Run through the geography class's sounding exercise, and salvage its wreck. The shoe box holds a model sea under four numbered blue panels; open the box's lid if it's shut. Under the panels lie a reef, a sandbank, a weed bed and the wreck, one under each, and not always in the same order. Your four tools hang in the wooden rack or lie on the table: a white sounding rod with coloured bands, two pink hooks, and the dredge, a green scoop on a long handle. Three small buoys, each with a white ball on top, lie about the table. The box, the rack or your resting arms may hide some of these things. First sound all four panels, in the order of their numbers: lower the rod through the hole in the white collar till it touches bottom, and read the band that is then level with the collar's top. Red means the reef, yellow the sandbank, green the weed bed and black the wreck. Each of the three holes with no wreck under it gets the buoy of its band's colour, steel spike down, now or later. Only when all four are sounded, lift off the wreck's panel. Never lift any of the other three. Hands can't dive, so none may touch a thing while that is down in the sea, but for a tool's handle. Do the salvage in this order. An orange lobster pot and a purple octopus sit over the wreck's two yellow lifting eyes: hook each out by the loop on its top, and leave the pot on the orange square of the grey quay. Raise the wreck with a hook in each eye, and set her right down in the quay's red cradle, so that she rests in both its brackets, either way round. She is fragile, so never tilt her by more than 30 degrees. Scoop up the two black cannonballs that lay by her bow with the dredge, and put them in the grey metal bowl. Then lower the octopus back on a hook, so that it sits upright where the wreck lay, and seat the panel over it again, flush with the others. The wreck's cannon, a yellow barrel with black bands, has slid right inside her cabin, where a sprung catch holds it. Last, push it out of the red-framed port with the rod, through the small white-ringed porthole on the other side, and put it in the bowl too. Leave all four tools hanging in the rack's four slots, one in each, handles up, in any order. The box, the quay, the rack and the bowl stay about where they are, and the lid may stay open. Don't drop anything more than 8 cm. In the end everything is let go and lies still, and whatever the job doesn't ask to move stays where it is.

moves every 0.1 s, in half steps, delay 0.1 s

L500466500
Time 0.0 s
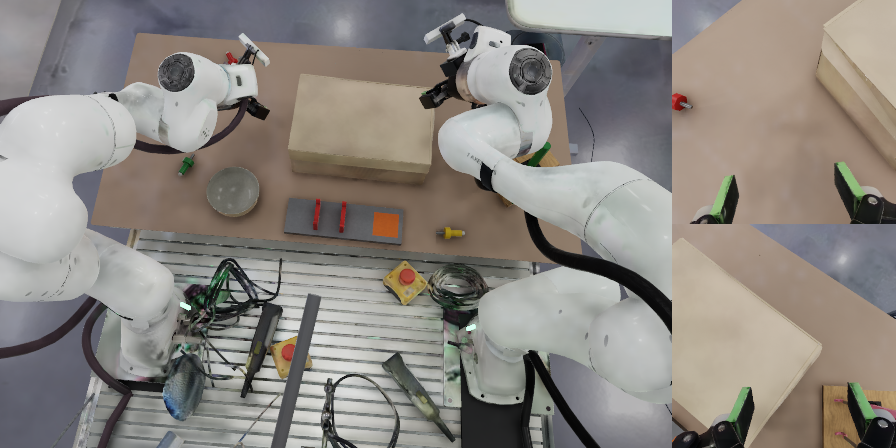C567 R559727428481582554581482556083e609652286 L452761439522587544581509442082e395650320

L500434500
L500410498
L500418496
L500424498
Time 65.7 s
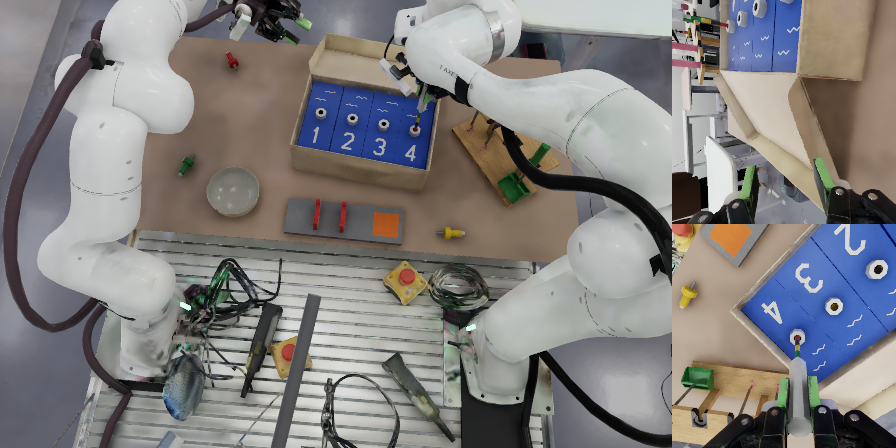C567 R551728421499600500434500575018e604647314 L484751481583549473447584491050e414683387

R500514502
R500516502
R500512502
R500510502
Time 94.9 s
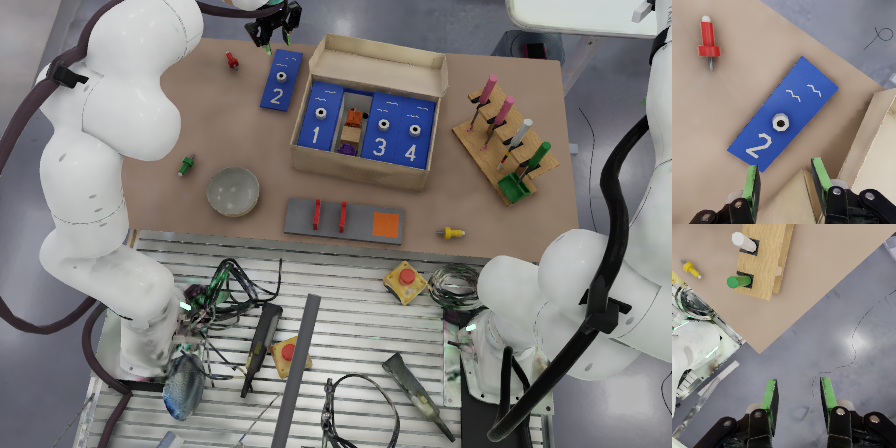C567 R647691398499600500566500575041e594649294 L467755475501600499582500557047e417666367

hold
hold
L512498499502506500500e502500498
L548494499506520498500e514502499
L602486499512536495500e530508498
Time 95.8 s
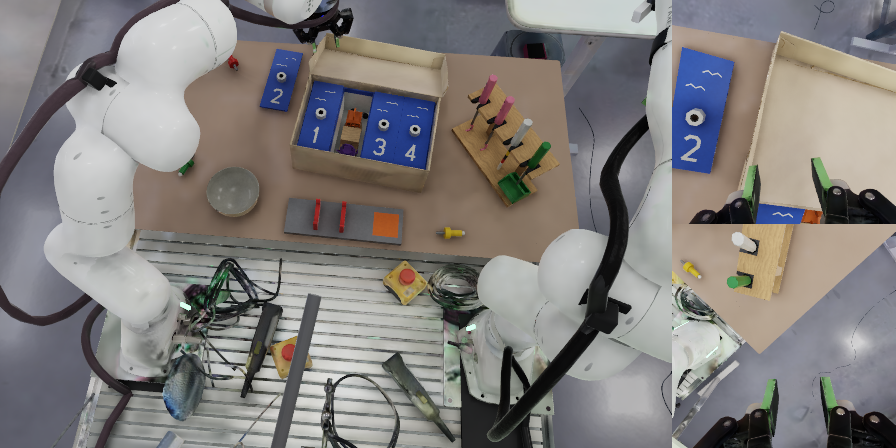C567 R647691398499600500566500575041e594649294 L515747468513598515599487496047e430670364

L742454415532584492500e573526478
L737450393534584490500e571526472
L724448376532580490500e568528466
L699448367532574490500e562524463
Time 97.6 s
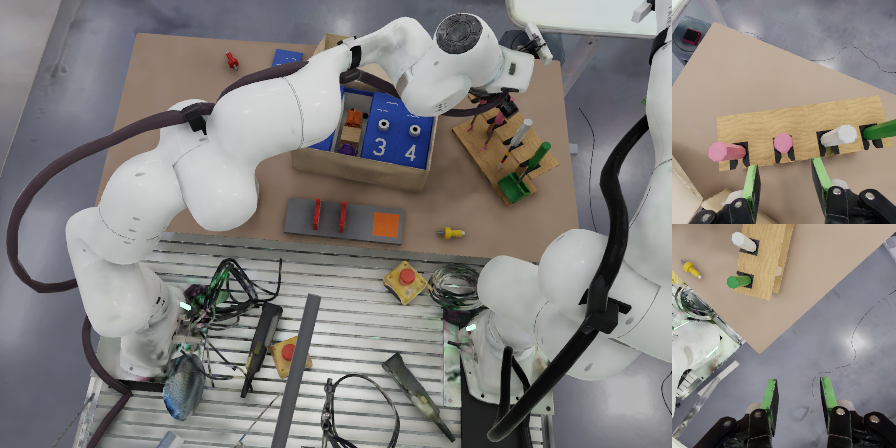C567 R647691398499600500566500575041e594649294 L593731419546585524547499412047e454680352

L521530513
L513518509
L506510506
L506510504
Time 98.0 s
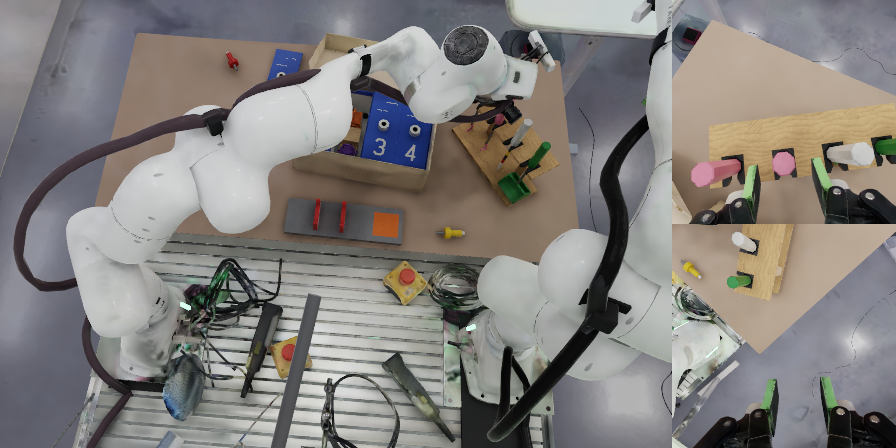C567 R647691398499600500566500575041e594649294 L596736421546585525548500412047e458685353

L506510506
L508514506
L508512506
L508508506
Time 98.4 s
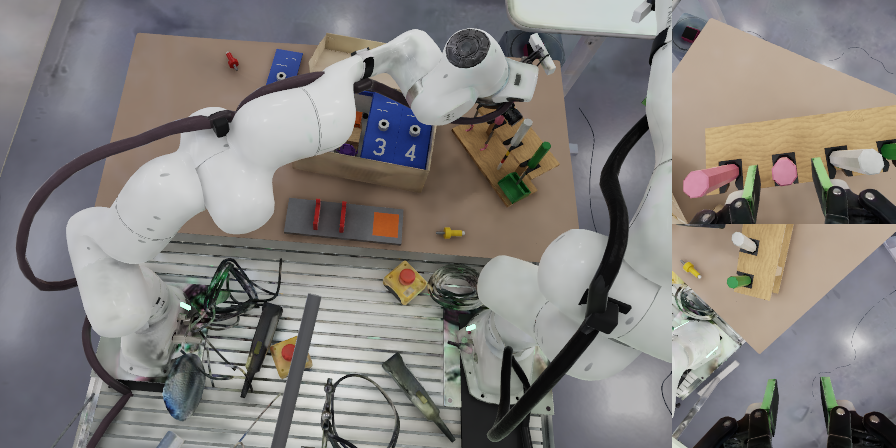C567 R647691398499600500566500575041e594649294 L598738422546585525548500412047e459687354

L506512506
L504510504
hold
L500496502
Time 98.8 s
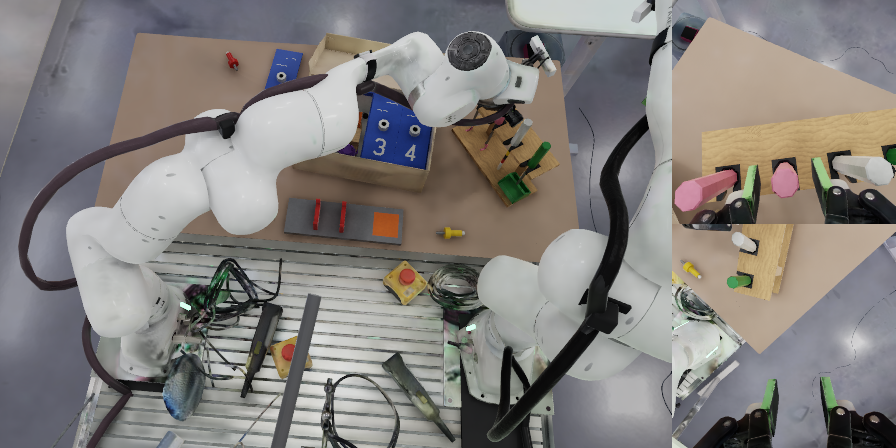C567 R647691398499600500566500575041e594649294 L599740422546585525548500413047e460689354

hold
hold
hold
L498500500500498500460
L500500500500498500460
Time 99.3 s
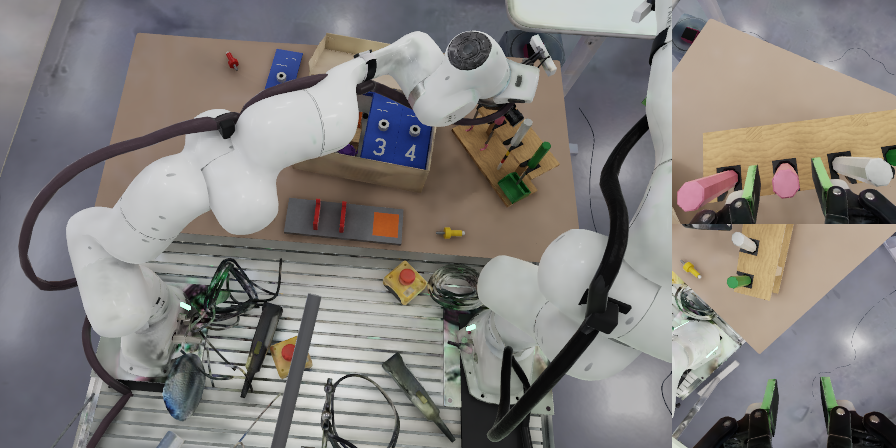C567 R647691398499600500566500575041e594649294 L598740423546585526549500413038e460689354

L500500500500500500460
L500500500500500500468
L500500500500500500477
L500500500500500500482
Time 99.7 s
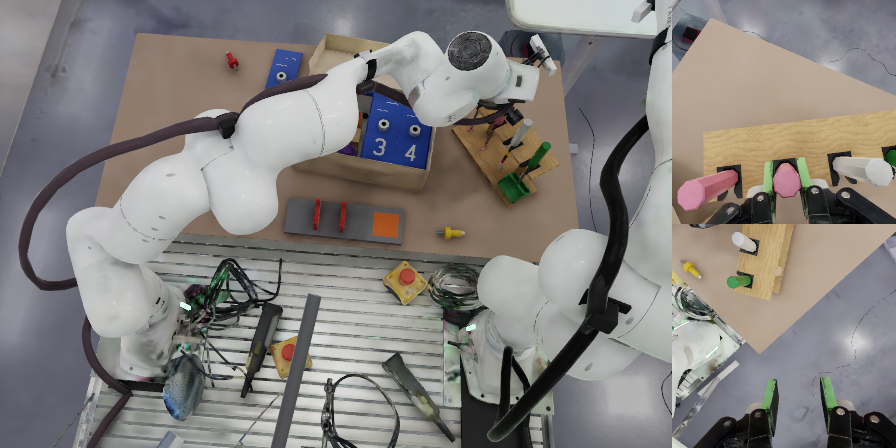C567 R647691398499600500566500575041e594649294 L598740423546585526549500413019e460689354

L500500500500500500482
L500500500500500500482
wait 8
L498490498
L498478496
L481480487
L465490480
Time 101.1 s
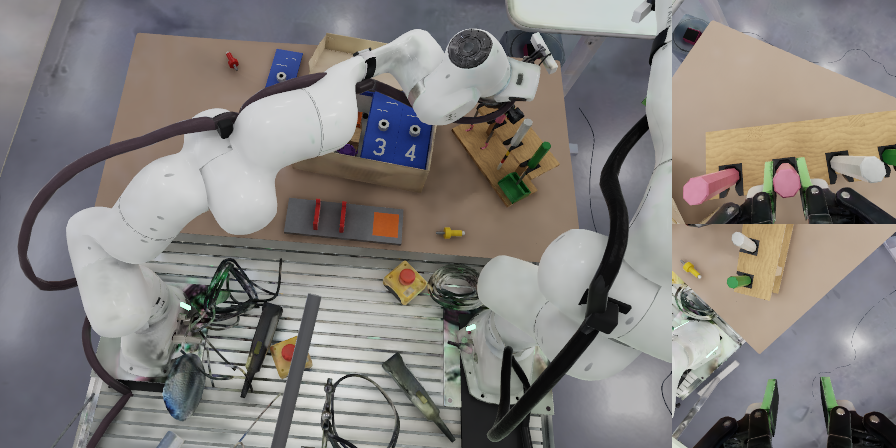C567 R647691398499600500566500575041e594649294 L597737422546585526549500413019e458686353

L455500476
L455498476
L463478478
L467460480
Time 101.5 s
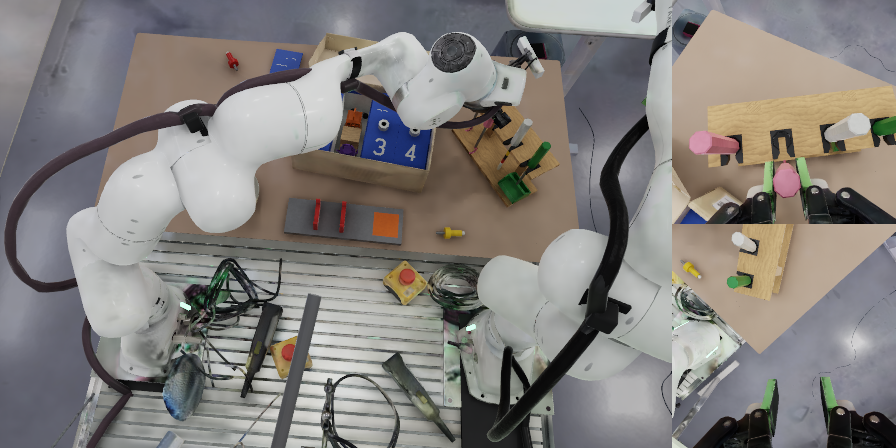C567 R647691398499600500566500575041e594649294 L589735417546585525549499413019e452676350

L481428489
L492414496
L502404500
L502406500
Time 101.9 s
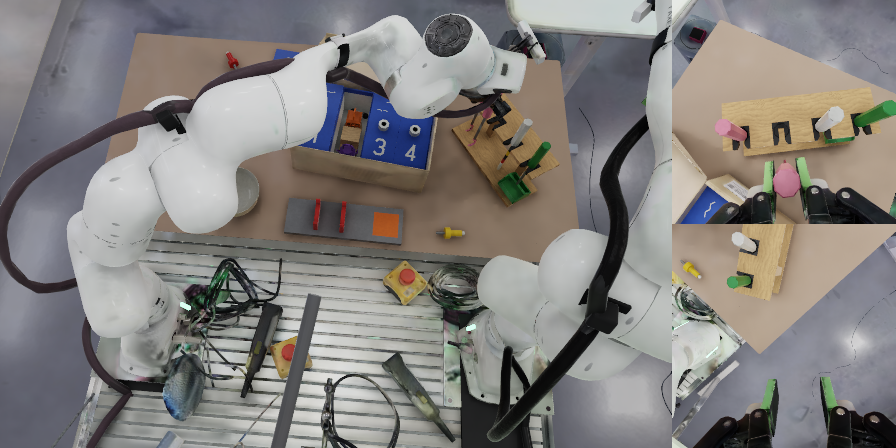C567 R647691398499600500566500575041e594649294 L586718416546585526549500413019e448672348

L502406500
L502406500
L504446500
L506486500
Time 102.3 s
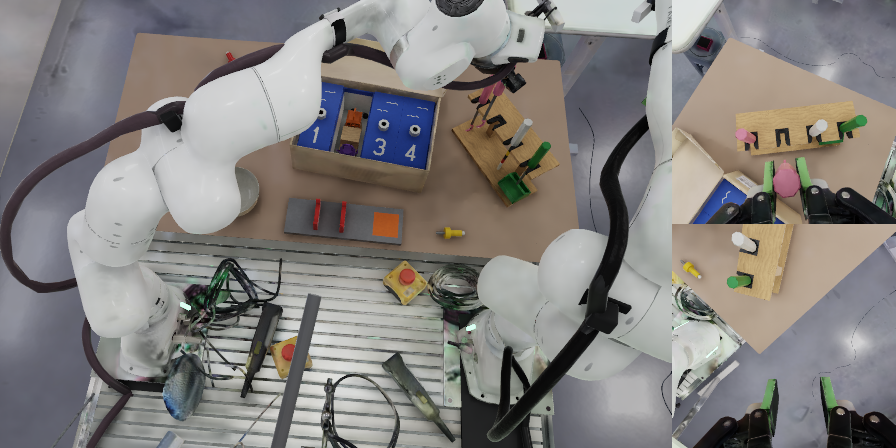C567 R647691398499600500566500575041e594649294 L586700415546585526549500413019e449673348

L506510502
L504502502
hold
hold
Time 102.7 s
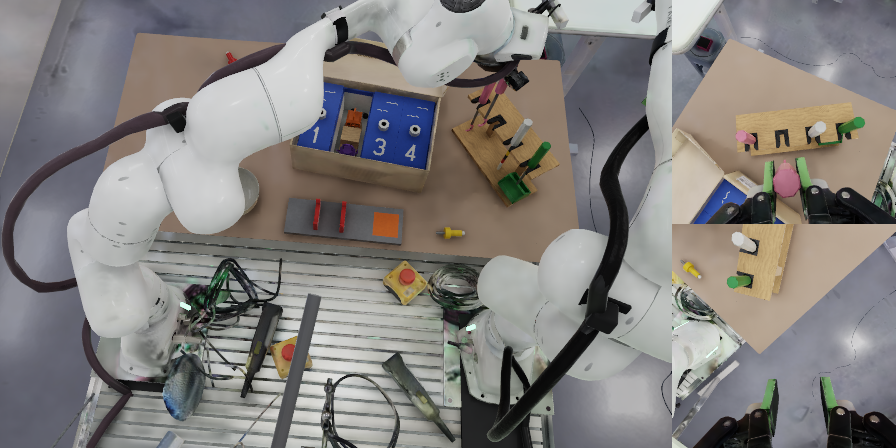C567 R647691398499600500566500575041e594649294 L586701416546585526549500413019e450674349

hold
hold
L496502502500502502490e498500502
L486504509500506504490e494496504
L473506519498508504490e486490507
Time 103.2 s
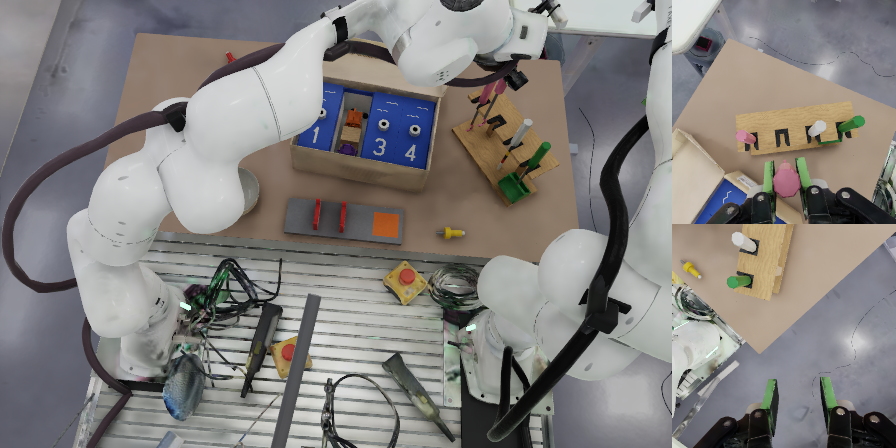C567 R647691398499600500566500575041e594649294 L585702416545585525547501412019e449673349

L457508528498512506490e476484507
L444512535498516508490e468478508
L434514538496518508490e462476508
L426514538496522506490e458474508
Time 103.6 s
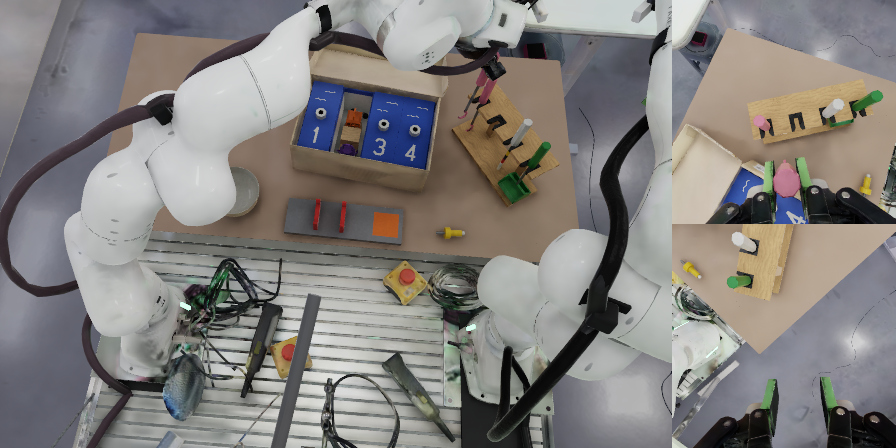C567 R647691398499600500566500575041e594649294 L575704423543588519538502407019e443670351

L418516538496524506490e452470507
L414516533496524504490e450470503
L411516531494526502490e450472501
L409514527496528500490e448472497
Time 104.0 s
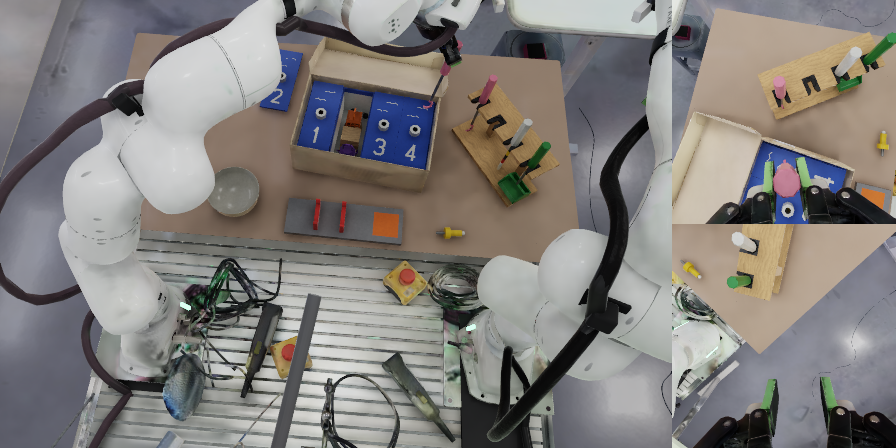C567 R647691398499600500566500575041e594649294 L557707431543590509520500402019e434665352

L409514523496528498490e450474495
L411512517498526496490e449474491
L417510512498524494490e451476489
L420508510498524492490e455480486
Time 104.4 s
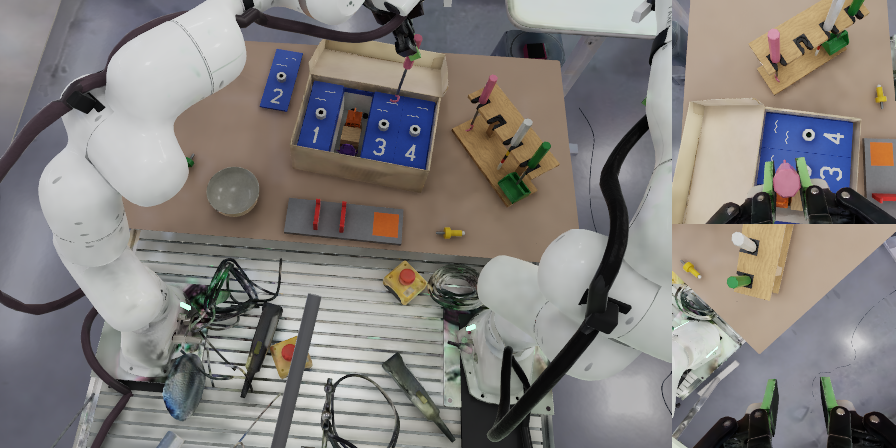C567 R647691398499600500566500575041e594649294 L539710436545589499501499400019e425660351

L430508504497522490490e461482486
L438508503499518490490e465484484
L448506501502516492490e469486484
L458502498502512494490e475490487
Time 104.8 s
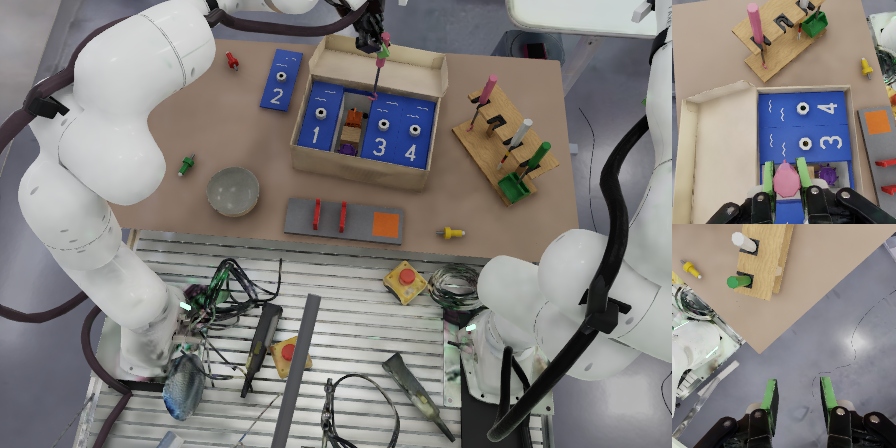C567 R647691398499600500566500575041e594649294 L526711437550586492486499401019e417657349

L470502498500508494490e483492491
L482502497500504496490e490496493
L494502498e498498496
hold
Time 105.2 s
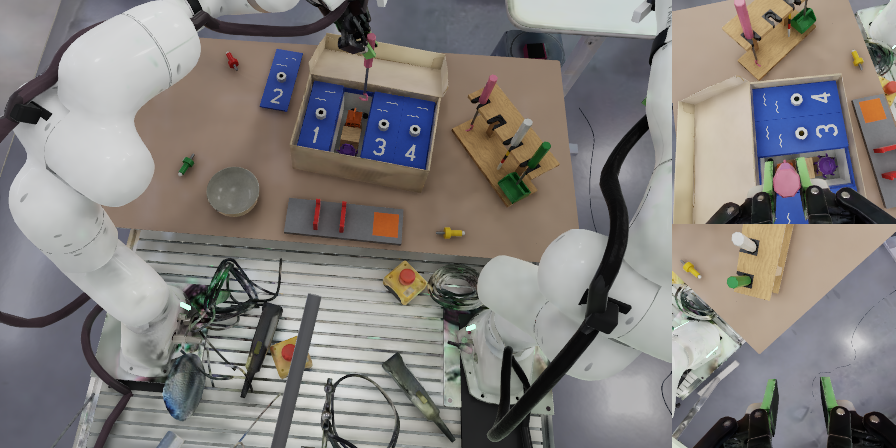C567 R647691398499600500566500575041e594649294 L521711437552585490482500402019e415656347

hold
hold
hold
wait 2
L500520502500504500490
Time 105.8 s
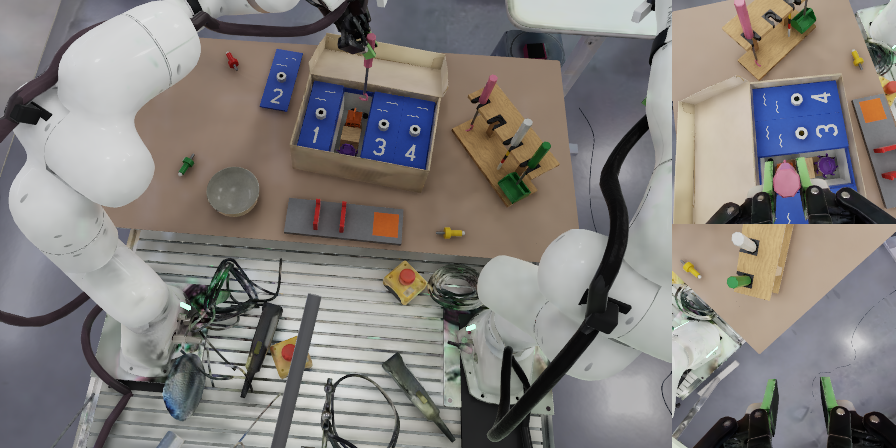C567 R647691398499600500566500575041e594649294 L522711437552585490482500402019e415656347

L500540502500508500490
L502554502500510500490
L502550504500508498490
L500540502
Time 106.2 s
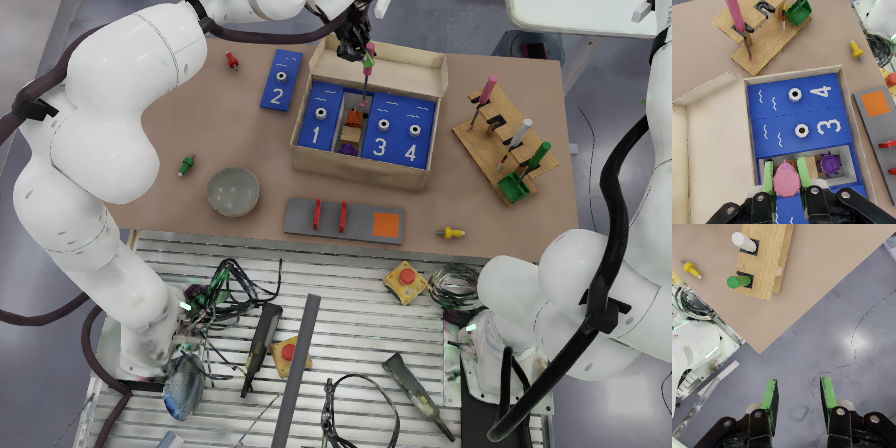C567 R647691398499600500566500575041e594649294 L522720437551585487476499403019e416657349

L498538502500504500490
L500534500
L502532500
L502518500
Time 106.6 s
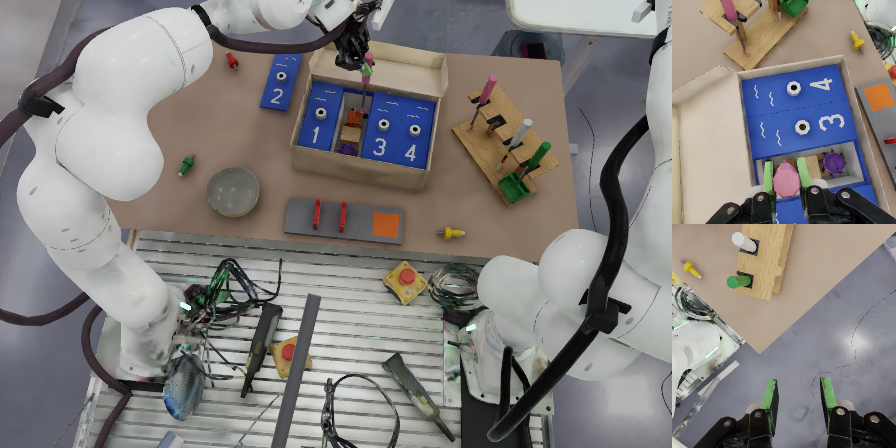C567 R647691398499600500566500575041e594649294 L521727437551585486475499403019e417657350

L500506500
L494498500
L488500501
L482502501
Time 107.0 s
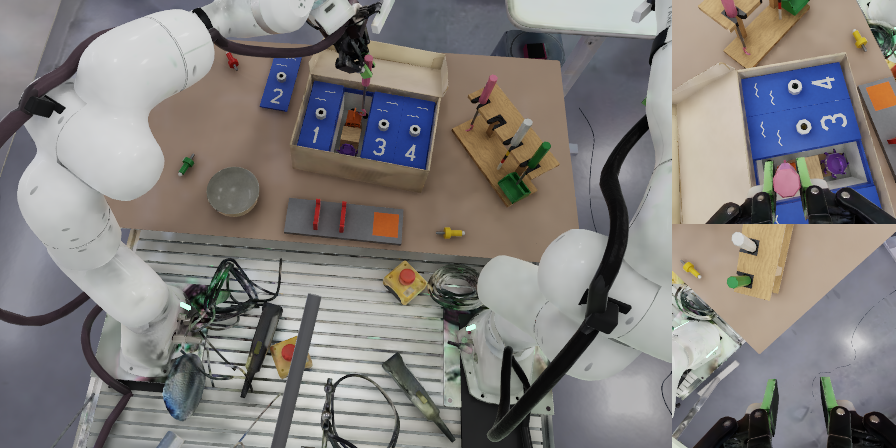C567 R647691398499600500566500575041e594649294 L521728437551585486475500403019e417657350

L482500501
L484500501
L484500501
L490494501
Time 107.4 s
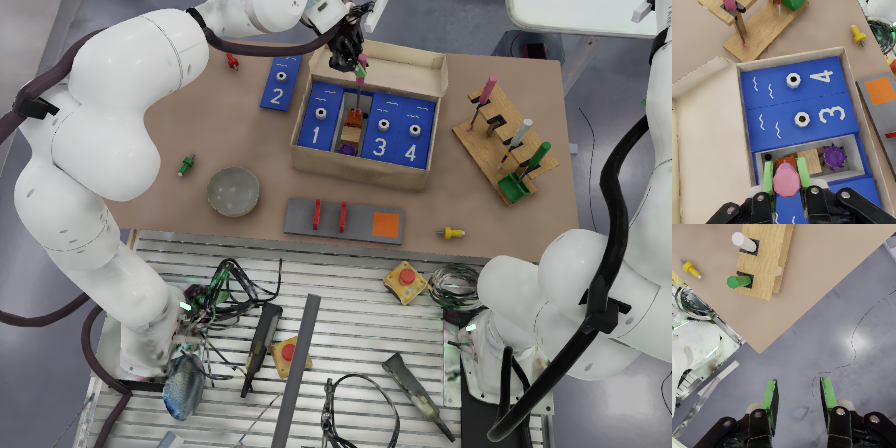C567 R647691398499600500566500575041e594649294 L517728438551585486475500403019e416657349

L494484500
L498478498
L498476500
L496458500
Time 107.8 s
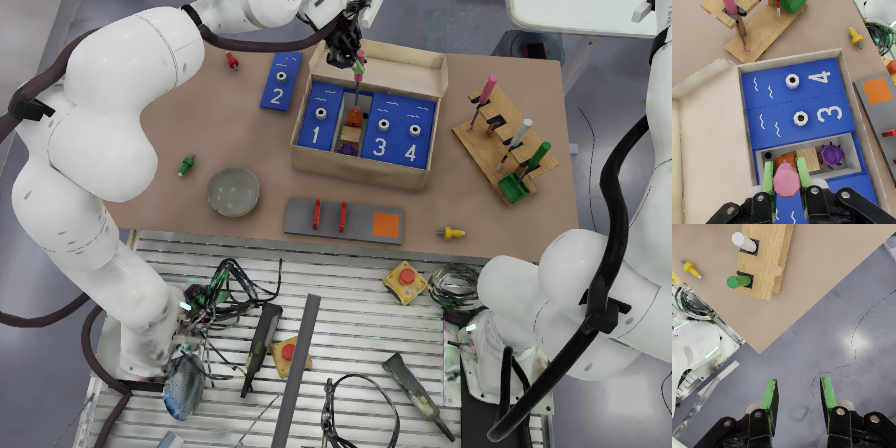C567 R647691398499600500566500575041e594649294 L517724438551585486475500403019e415656348

L498438500
L496426500
L498432500
L498436502
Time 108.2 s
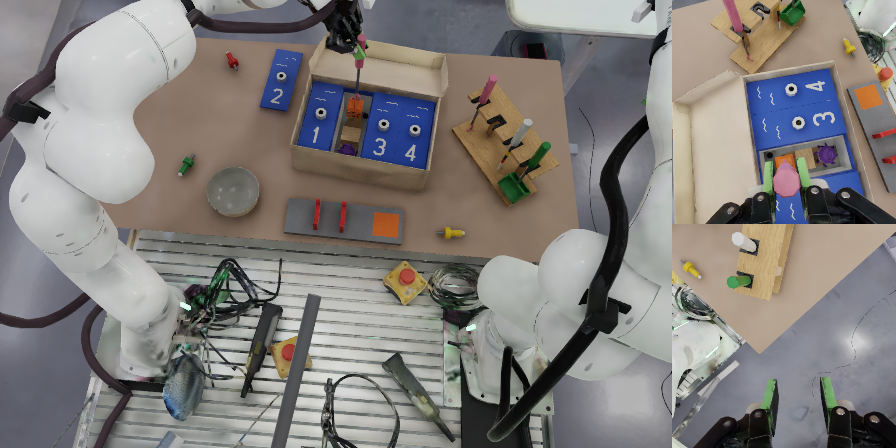C567 R647691398499600500566500575041e594649294 L517710438551585486475500403019e414656348

L500434502
L498432502
L498434502
L498464502
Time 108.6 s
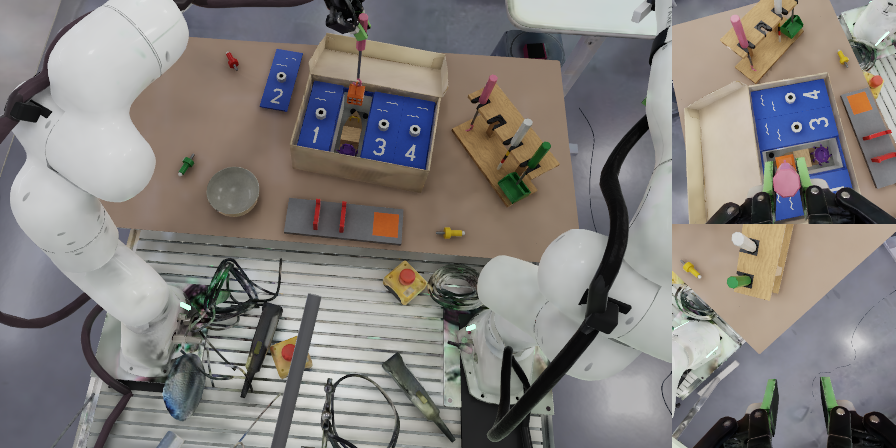C567 R647691398499600500566500575041e594649294 L517696438551585486475500403019e414656349

L500492502
L502508502
L502502502
hold
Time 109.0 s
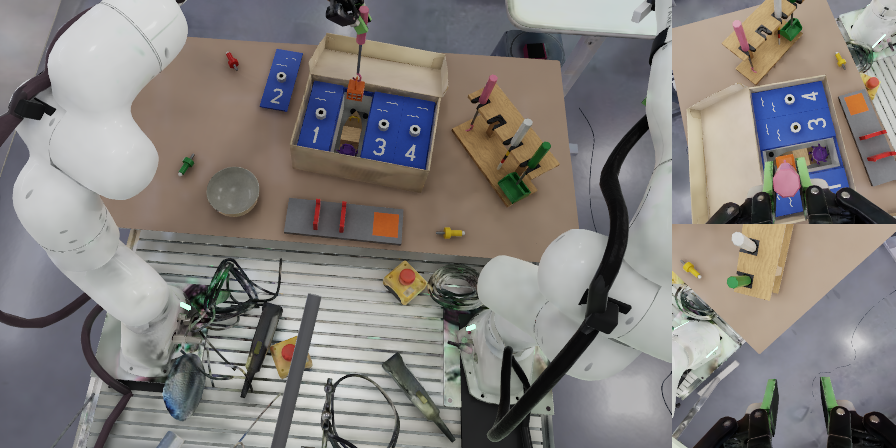C567 R647691398499600500566500575041e594649294 L517695438551585486475499403019e415656349

hold
hold
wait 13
L509500472
L517502443
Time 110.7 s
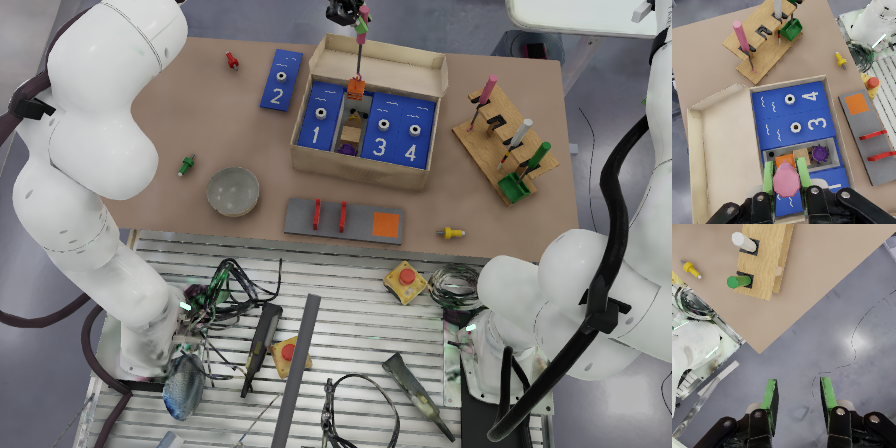C567 R647691398499600500566500575041e594649294 L517695437551585486474499403019e414656348

L518502431
L515502435
L515504439
L517502437
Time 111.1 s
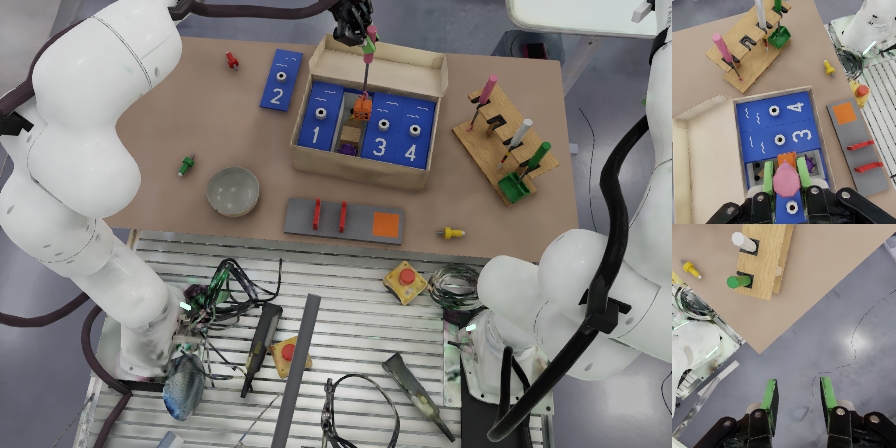C567 R647691398499600500566500575041e594649294 L521695423551585486474499403019e411653341

L517502437
L515502435
L517504439
L517502437
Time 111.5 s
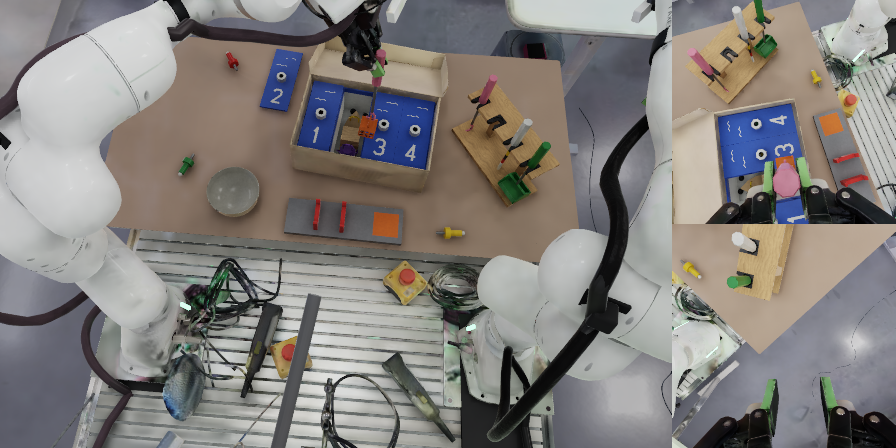C567 R647691398499600500566500575041e594649294 L525695409551585486474499403019e407652334

L515502437
L515502437
L515502437
L517504437
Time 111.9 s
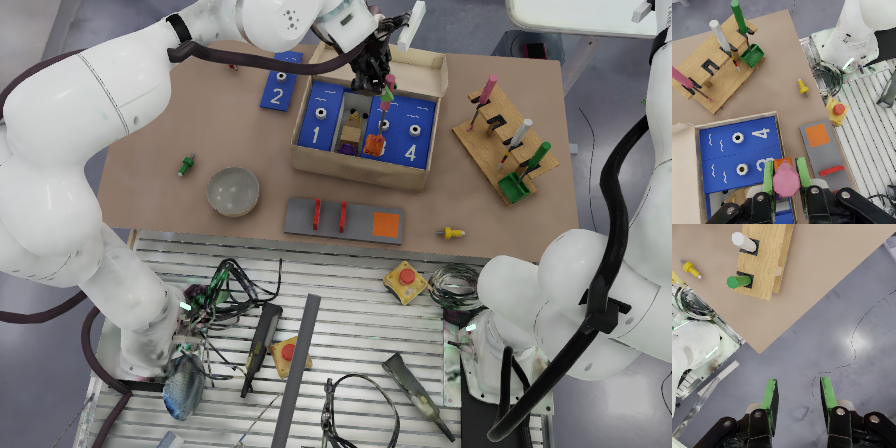C567 R647691398499600500566500575041e594649294 L529695397551585486474499403019e404651328

L517502439500498498490
L517502439
L515502437
L517502435
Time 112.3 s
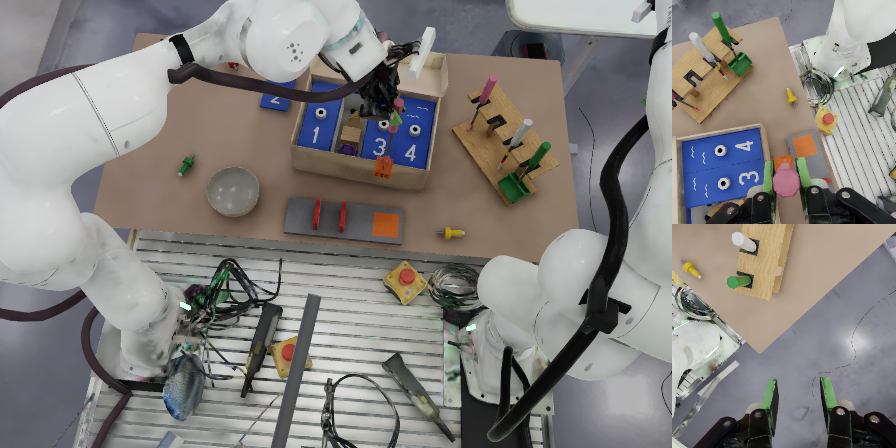C567 R647691398499600500566500575041e594649294 L533696383551585486475499403019e401650323

L515516441
L513530445
L515532451
L509544472
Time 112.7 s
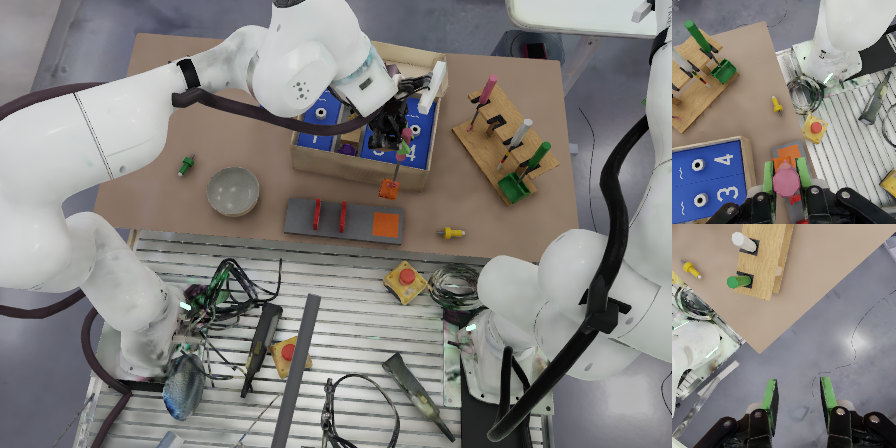C567 R647691398499600500566500575041e594649294 L536701371551585486475500403019e399650320

L500556492
L498564496
L502536494
L502524496
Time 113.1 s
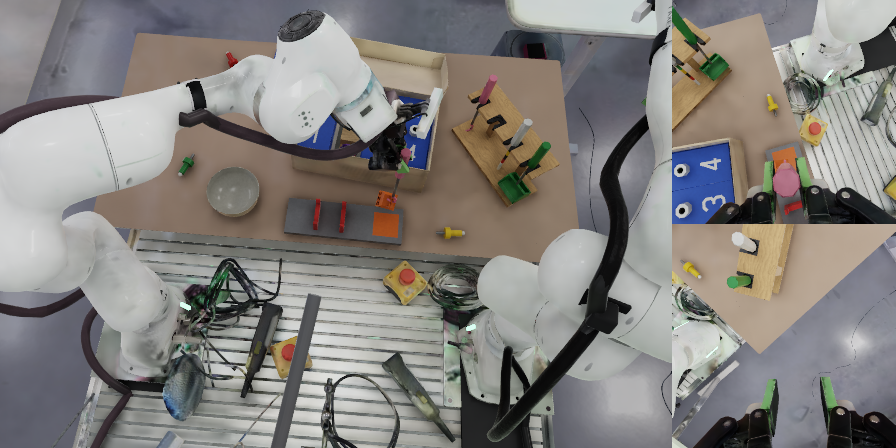C567 R647691398499600500566500575041e594649294 L536711370551585487475500403019e399650320

L500526500
L500534500
L502526500
L502516498
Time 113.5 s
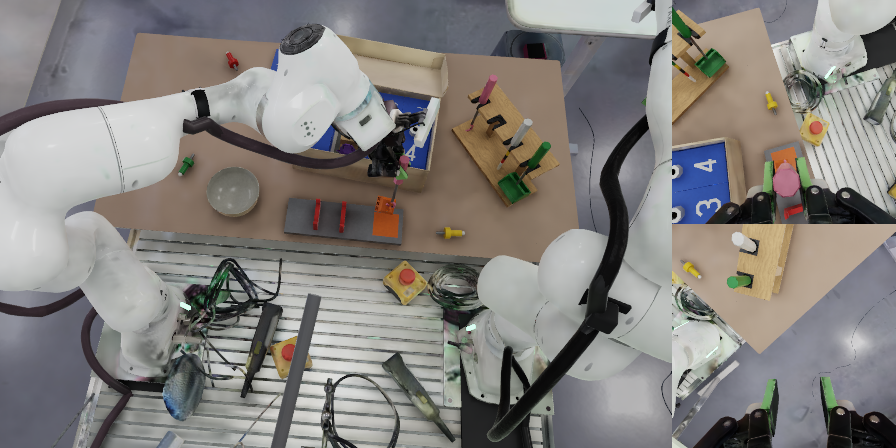C567 R647691398499600500566500575041e594649294 L536717370551585487475500403019e399650320

L500514500
L500516498
L500514500
L502514498
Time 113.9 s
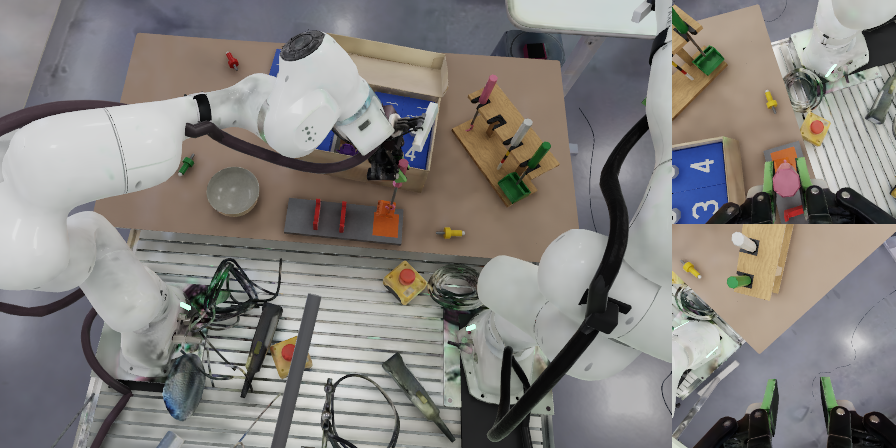C567 R647691398499600500566500575041e594649294 L536719370551585487475500403019e400650320

L502512500
L502506498
L500500500
hold
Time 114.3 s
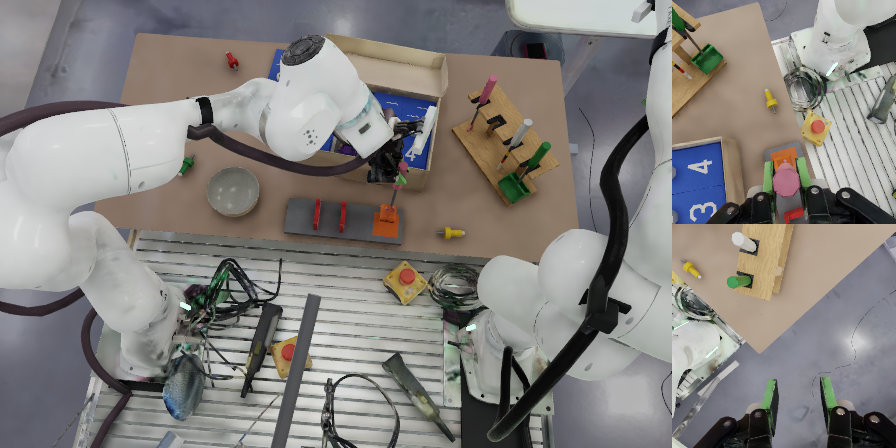C567 R647691398499600500566500575041e594649294 L536721370551585487475500403019e400650320

hold
hold
hold
hold
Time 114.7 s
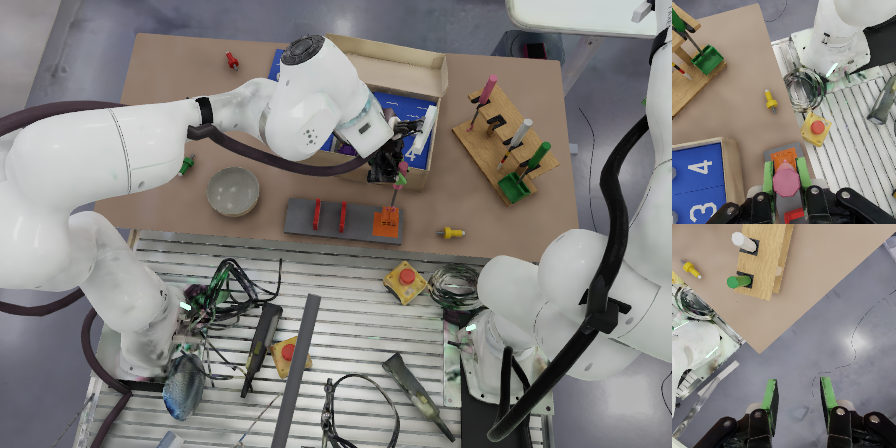C567 R647691398499600500566500575041e594649294 L536721370551585486475500403019e400650320

hold
hold
hold
hold
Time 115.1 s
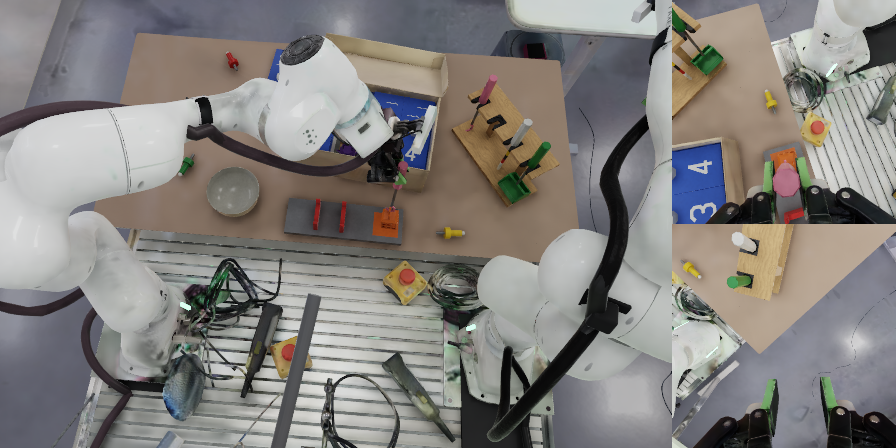C567 R647691398499600500566500575041e594649294 L536721370551585486475499403019e400650320

hold
hold
hold
hold
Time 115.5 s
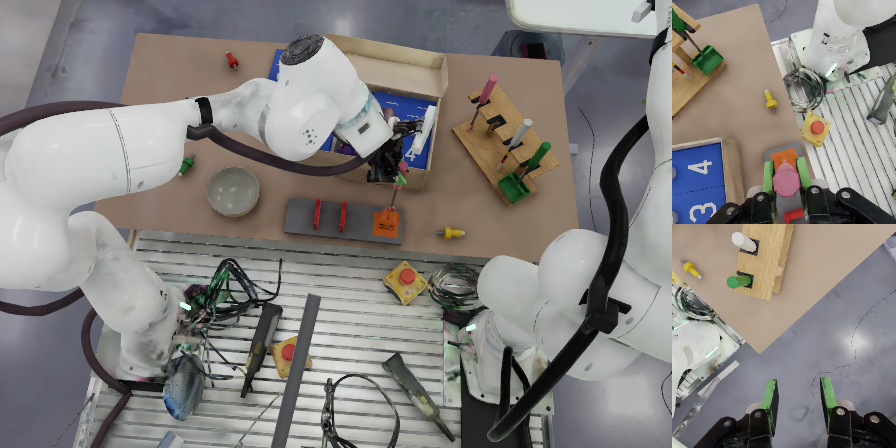C567 R647691398499600500566500575041e594649294 L536721370551585486475499403019e400650320

hold
hold
hold
hold
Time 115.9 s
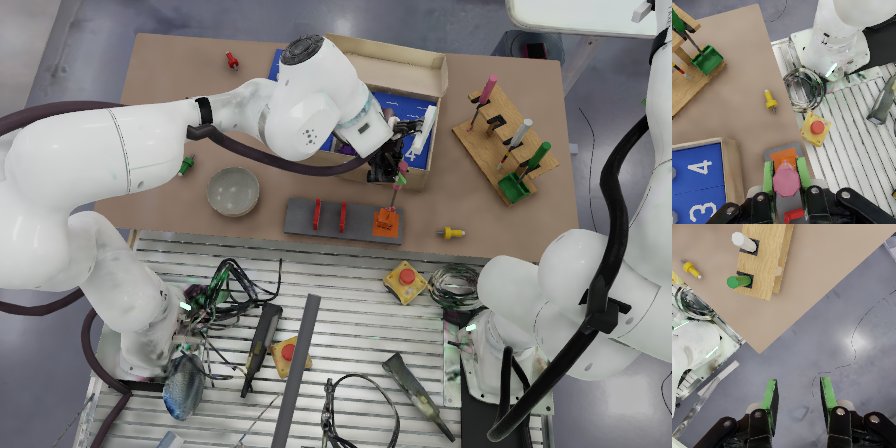C567 R647691398499600500566500575041e594649294 L536721370551585486475499403019e400650320

hold
hold
hold
hold
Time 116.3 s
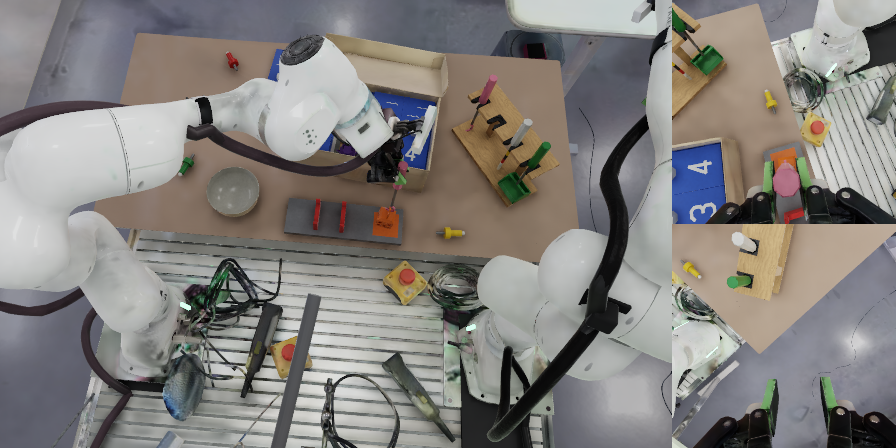C567 R647691398499600500566500575041e594649294 L536721370551585486475499403019e400650320

hold
hold
hold
hold
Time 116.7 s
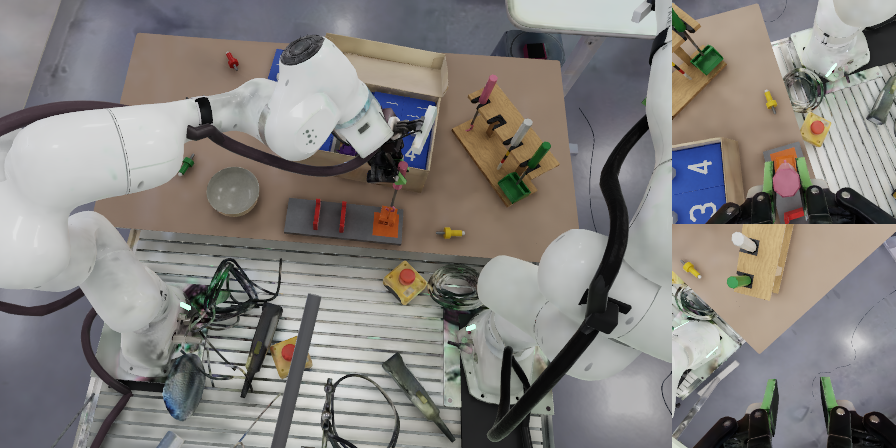C567 R647691398499600500566500575041e594649294 L536721370551585486475499403019e400650320

hold
hold
hold
hold
